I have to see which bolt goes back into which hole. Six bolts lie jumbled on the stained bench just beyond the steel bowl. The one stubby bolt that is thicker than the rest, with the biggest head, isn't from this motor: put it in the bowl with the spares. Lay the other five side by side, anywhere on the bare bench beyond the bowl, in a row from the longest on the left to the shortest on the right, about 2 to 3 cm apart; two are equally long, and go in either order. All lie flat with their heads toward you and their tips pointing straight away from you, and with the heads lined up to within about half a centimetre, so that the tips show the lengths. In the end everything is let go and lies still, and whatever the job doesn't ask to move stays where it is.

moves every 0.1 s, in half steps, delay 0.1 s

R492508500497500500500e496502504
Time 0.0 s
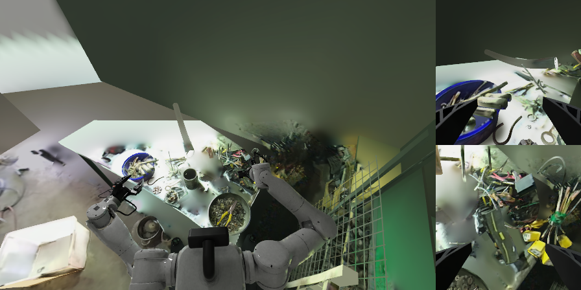C550 R542734392492583556599499516089e602707310 L382733387530527591595499469090e412754279

R470526503492500503500e486506522
R441552506483498507500e470510543
R415574504475496507500e454510560
R398586500470496503500e437504573
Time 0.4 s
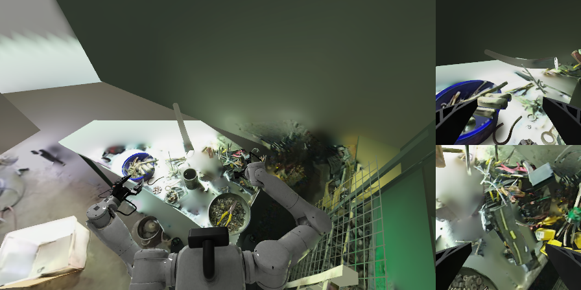C550 R534742393490587549599503516089e598708315 L382733387530527591595499469090e412754279

R395590494471496496500e426496579
R403588491474494487500e416488578
R417580490478496480500e413480573
R436568493485498475500e414472563
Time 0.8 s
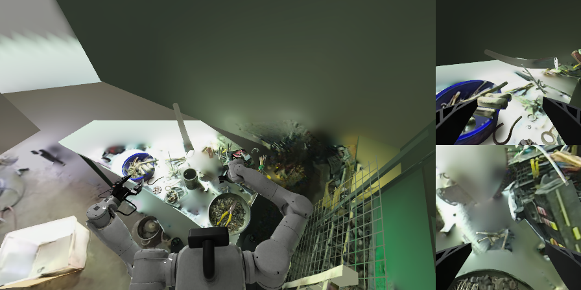C550 R514759392493595530598502518089e584707330 L382733387530527591595499469090e412754279

R456552498493498475500e426472549
R476536503497500479500e442476534
R490520502499500486500e464484519
R499508501498500493500e485492508
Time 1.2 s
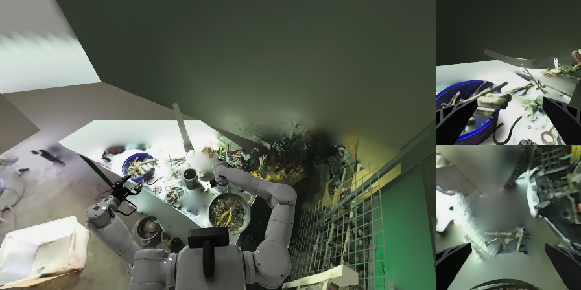C550 R506769391507597525598488519089e571702339 L382733387530527591595499469090e412754279

hold
hold
hold
hold
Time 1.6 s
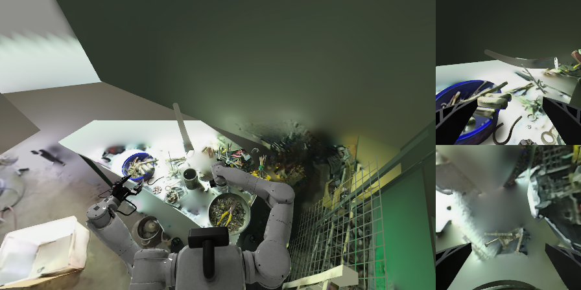C550 R506770391509597524597487519089e569701340 L382733387530527591595499469090e412754279

R496500502499484501460
R492500503496468502460
R492502506494464500460e503470503
R490504508494464500460e499466504
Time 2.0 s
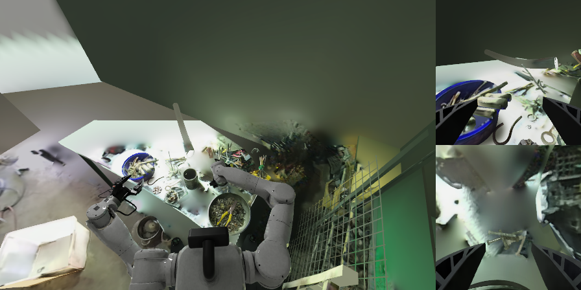C550 R504770391504597523593488534050e569700340 L382733387530527591595499469090e412754279

R496508507496464499471
R493514505493464499488
R493514502492464500500e479414511
R500508506494464497500
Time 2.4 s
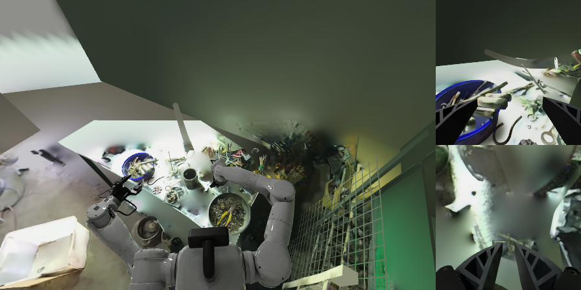C550 R501772392497598518581492559016e568693341 L382733387530527591595499469090e412754279

R509508508495462493500e462408506
R509510505495462493500e463438505
R503510506497462494500
R500510503496464496500
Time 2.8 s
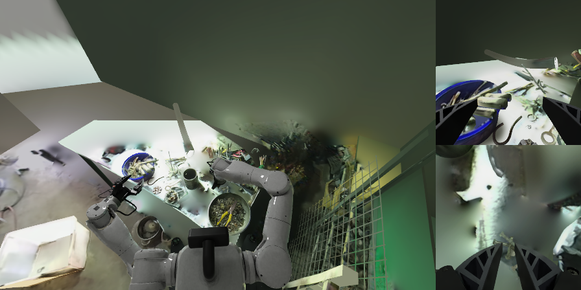C550 R501773393494599513560493579016e561678342 L382733387530527591595499469090e412754279

R497510500493464496500
R499510501493464496500e450460501
R499508504496464496500e443452500
R506506508500462492500
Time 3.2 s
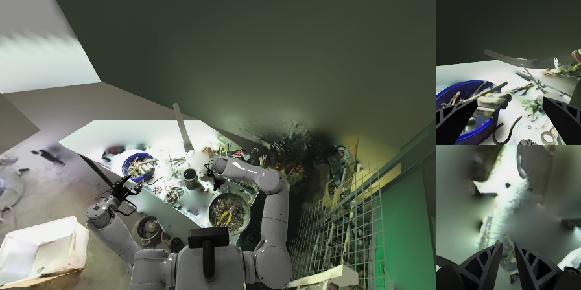C550 R500776392493600507537497593016e555674343 L382733387530527591595499469090e412754279

R504508504497462492500
R501506501495462493500
R500504503497464494500
R500504503497464494500
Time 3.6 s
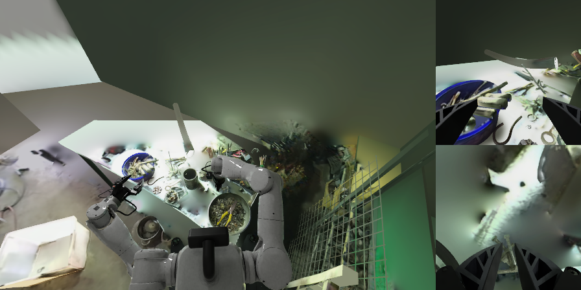C550 R500777393496600503509498600016e547670343 L382733387530527591595499469090e412754279

R500504503497462494500
R500502500498462493500
R500500500498480496500
hold
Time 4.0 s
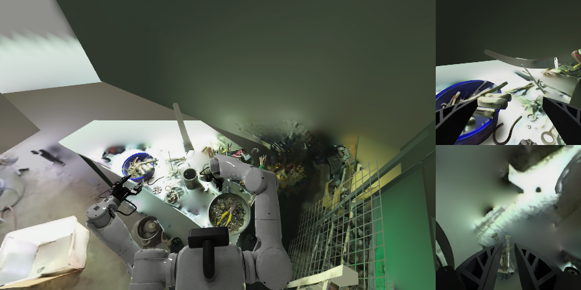C550 R500777393499600500484500599016e542670343 L382733387530527591595499469090e412754279

hold
hold
hold
R500512497
R500520497
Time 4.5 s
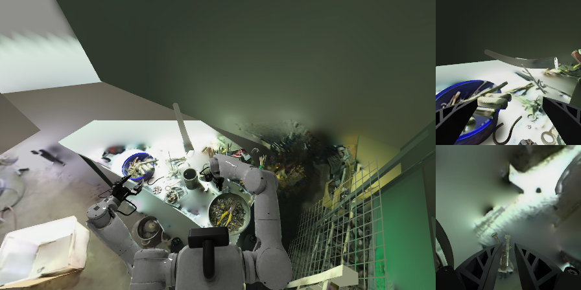C550 R500778393500600500483500599016e542670343 L382733387530527591595499469090e412754279

R500524500
R500522503
R501518501
R500514500
